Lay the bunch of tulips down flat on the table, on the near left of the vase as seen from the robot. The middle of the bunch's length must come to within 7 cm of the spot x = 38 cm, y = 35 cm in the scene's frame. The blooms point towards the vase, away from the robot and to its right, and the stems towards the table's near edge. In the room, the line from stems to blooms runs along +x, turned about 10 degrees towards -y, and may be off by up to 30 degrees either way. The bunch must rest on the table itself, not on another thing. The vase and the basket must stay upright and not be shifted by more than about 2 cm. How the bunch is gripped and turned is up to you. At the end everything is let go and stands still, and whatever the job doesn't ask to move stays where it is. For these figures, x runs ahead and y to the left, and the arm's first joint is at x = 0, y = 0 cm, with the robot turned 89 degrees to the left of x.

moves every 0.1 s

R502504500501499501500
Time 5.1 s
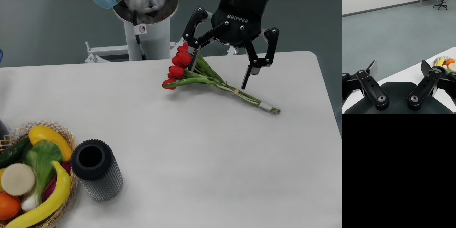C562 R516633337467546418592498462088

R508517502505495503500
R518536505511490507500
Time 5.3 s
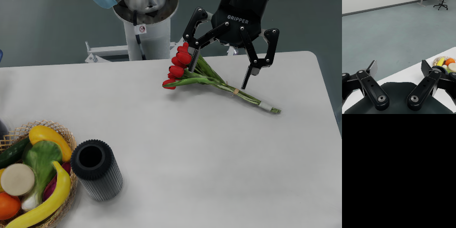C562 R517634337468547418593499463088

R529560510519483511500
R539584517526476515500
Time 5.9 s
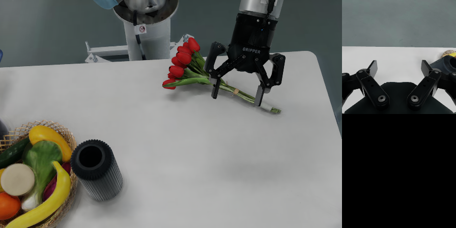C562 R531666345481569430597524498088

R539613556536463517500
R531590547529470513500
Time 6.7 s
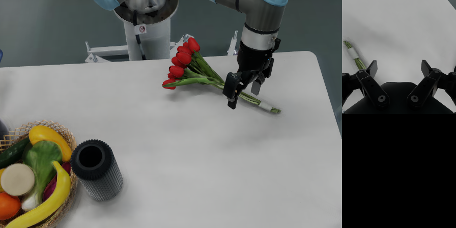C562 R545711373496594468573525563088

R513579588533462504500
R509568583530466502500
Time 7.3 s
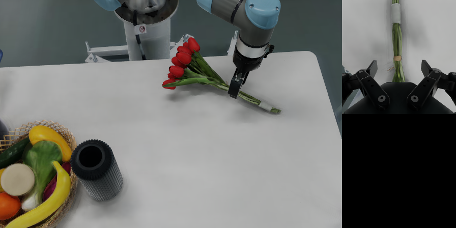C562 R548731398500600498545502589088

R500507511504496500500
R500504505
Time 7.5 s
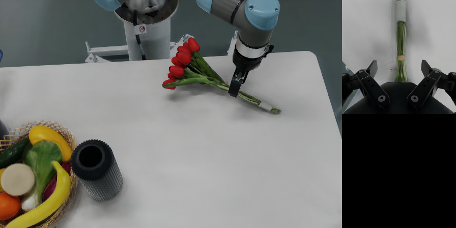C562 R548732399500600499543501590088

R500502503
hold
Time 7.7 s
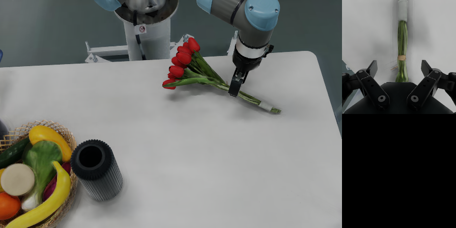C562 R548732399500600500543500590088

hold
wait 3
R499506498500500500491
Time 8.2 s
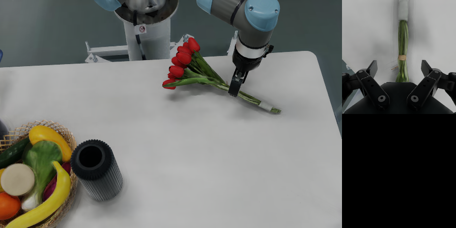C562 R548733400500600500543500590088

R499512497500500500491
R498517496499500499491
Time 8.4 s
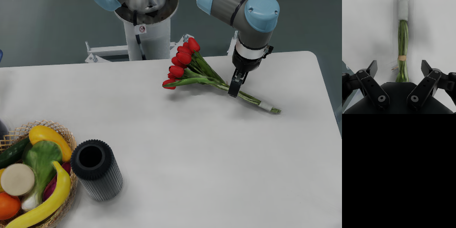C562 R548734400499600500543500590084

R498520495
R498517496
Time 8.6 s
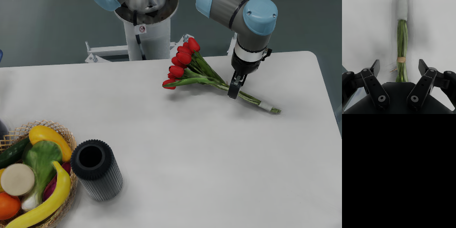C562 R548736399500600500543500590079

R498518496500500500480
R499519496500500500480
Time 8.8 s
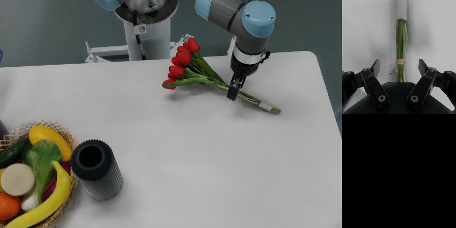C562 R547738399500600500543500590079

R499521496500500500480
R499519496
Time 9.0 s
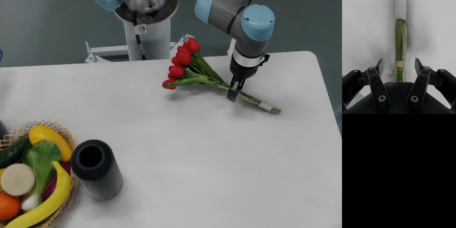C562 R547741398500600500543500590062

R499517497500500500479
R499512498500500500460
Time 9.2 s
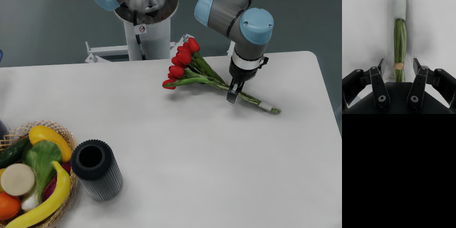C562 R547743398500600500543500590059

R500509499500500500460
R500505499500500500460
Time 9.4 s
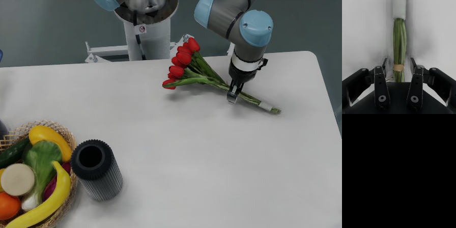C562 R547744398500600500543500590039

R500503499500500500460
R500501499500500500470
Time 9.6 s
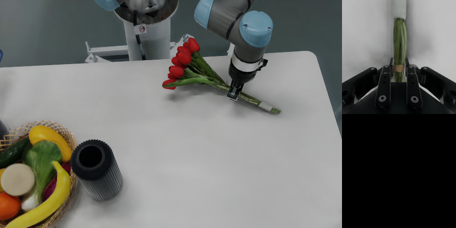C562 R547745398500600500543500590024

R500501499500500500477
R500493499500500500477
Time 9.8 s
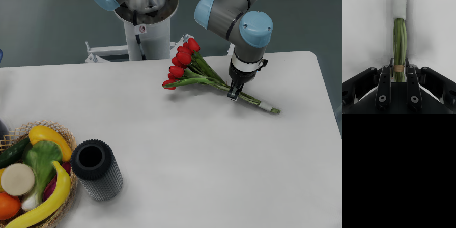C562 R547745398500600500543500590024

R500486500500500500477
R500469500
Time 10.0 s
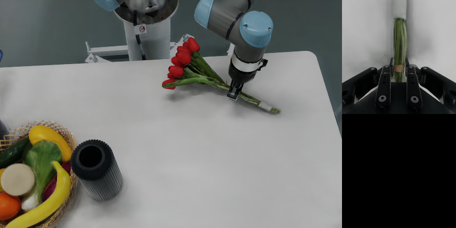C562 R547745398499600501543500590024

R501453499
R501458499
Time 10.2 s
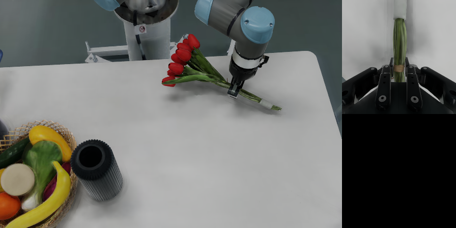C562 R547739398499600501543500590024

R501467499
R501480499
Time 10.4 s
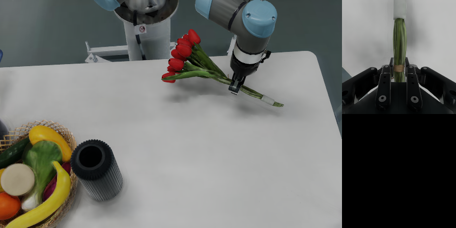C562 R547735398499600501543500590024

R501488499
R502493499
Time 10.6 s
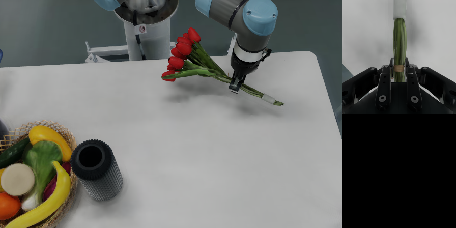C562 R547734398499600501543500590024

R502495499
R502497499
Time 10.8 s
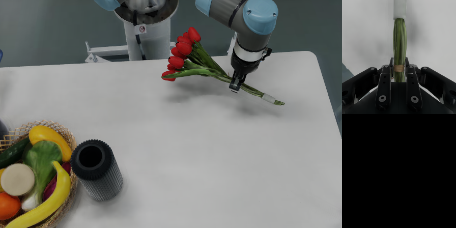C562 R547733398499600501543500590023

R501498499
hold
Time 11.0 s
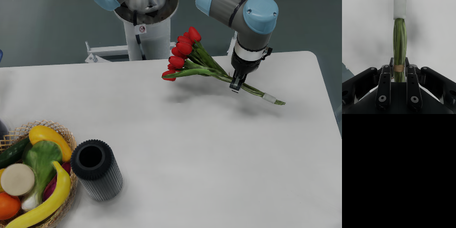C562 R547733398500600500543500590023

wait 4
R498501499500497500490
R495502498500494500490
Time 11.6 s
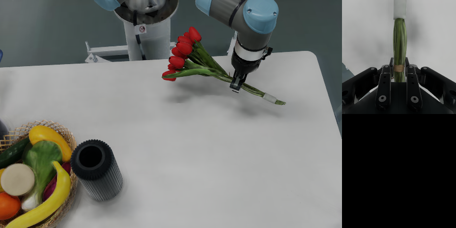C562 R547733398500600500542500591023

R492503496500489500490
R489504494500485500490
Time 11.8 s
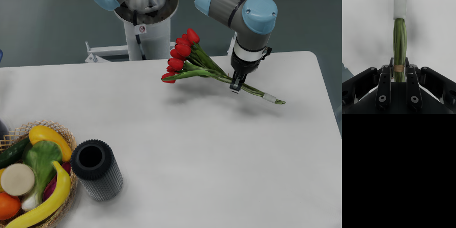C562 R546733397500600500539500592023

R486504493500480500490
R483505492500476500490
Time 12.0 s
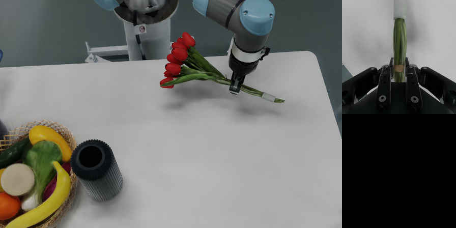C562 R545733396500600500532500595023

R480505491500472500490
R478506490500469500490
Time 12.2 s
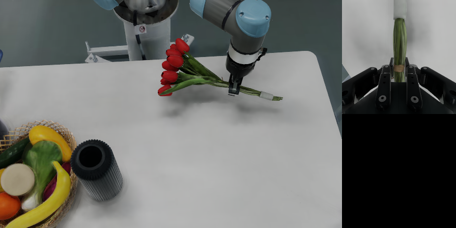C562 R543733395500600500521500598023

R476506490500466500490
R475507489500464501490
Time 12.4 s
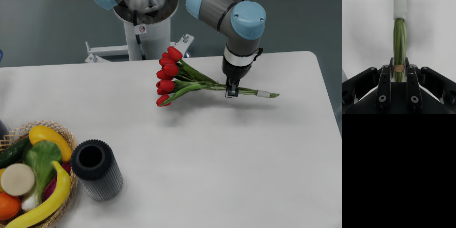C562 R540734394501600500507500600023

R474507489501462501490
R473507489501461501490
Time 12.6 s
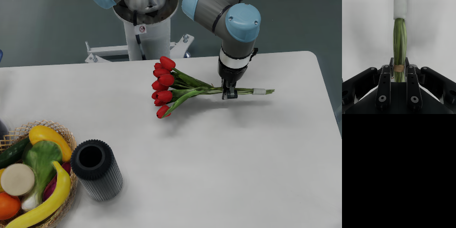C562 R537734392500600500492500600023

R472508489501460501490
R472508489500460500490
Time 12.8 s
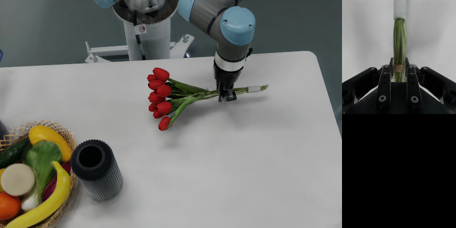C562 R534735391500600500475500597023

R472507490500460500490
R473507490500461500490
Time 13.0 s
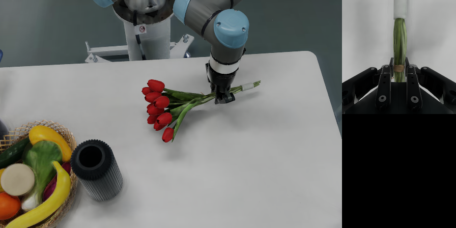C562 R531736390500600500460500591023

R473507491500462500490
R475507492500464500490
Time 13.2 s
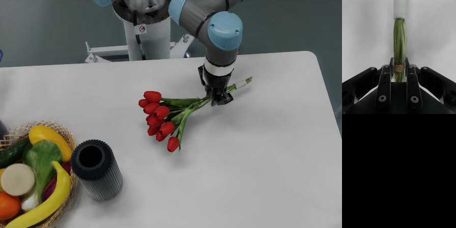C562 R528736388500600500446500584023

R476506493500467500490
R478506494500470500490
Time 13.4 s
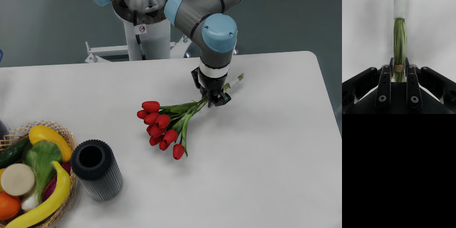C562 R525737387500600500434501575023

R481505495500473501490
R484505496501477501490
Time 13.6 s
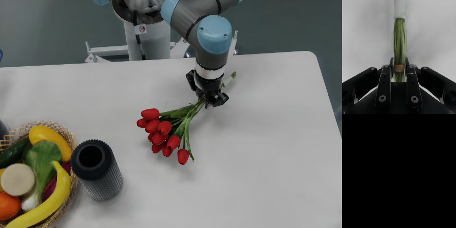C562 R523737387500600500426501567023

R487504497501482501490
R490504498501487501490
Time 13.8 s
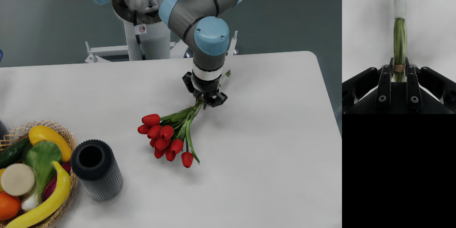C562 R521738386500600500421500561023

R493503499501492500490
R496502500500495500490
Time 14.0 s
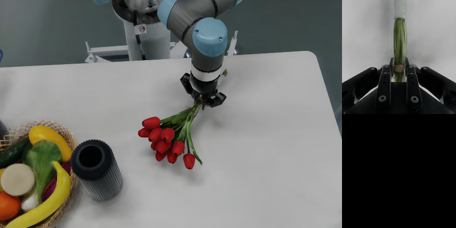C562 R520738386500600500418500558023

R497502500
R498502501
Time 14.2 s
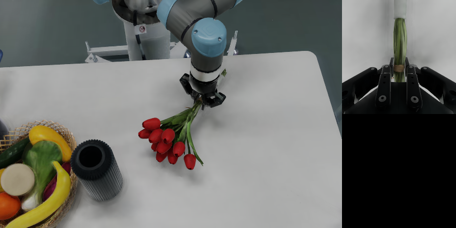C562 R520738386500600500418500557023

R499502501
hold
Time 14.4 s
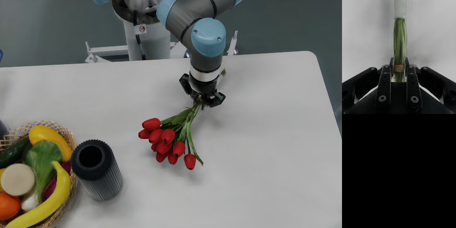C562 R520738386500600500417500556023

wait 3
R500506500
R500512500
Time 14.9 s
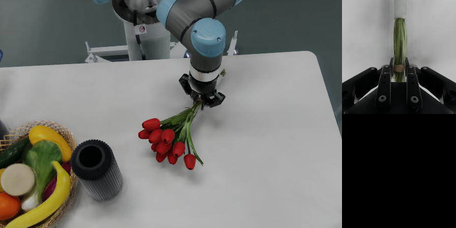C562 R520739386500600500417500556023

R500517500
R500516500
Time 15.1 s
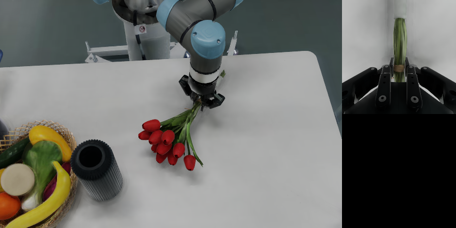C562 R520741386500600500417500556023

R500514500
R500511500
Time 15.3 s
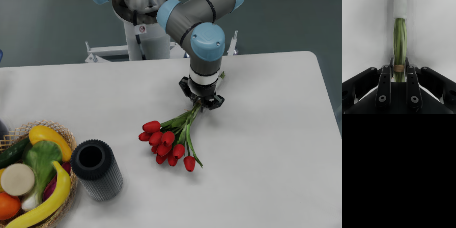C562 R520743386500600500417500556023

R500508500
R500506500
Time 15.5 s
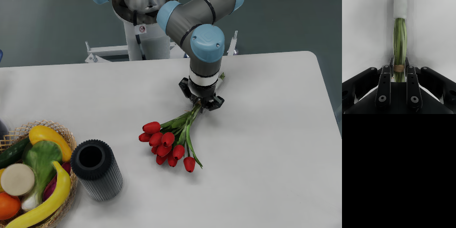C562 R520744386500600500417500556023

R500504500501500500539
R500503500501500500539
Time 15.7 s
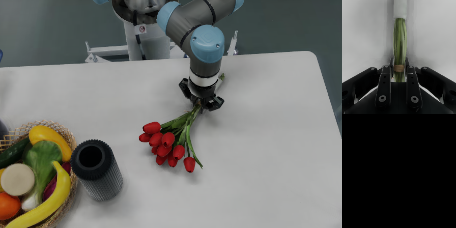C562 R520744386500600500417500556023

R500502500501500500539
R501501500501500500539
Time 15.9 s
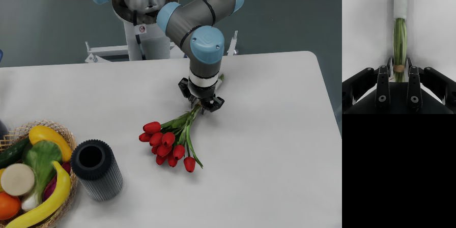C562 R519745386500600500417500556040

R501490499500500500540
R501479500500500500540
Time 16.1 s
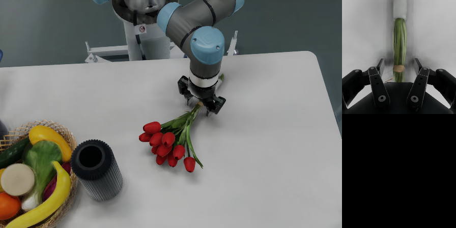C562 R519744386500600501417499556062

R500456500500500500526
R501435499499500500526
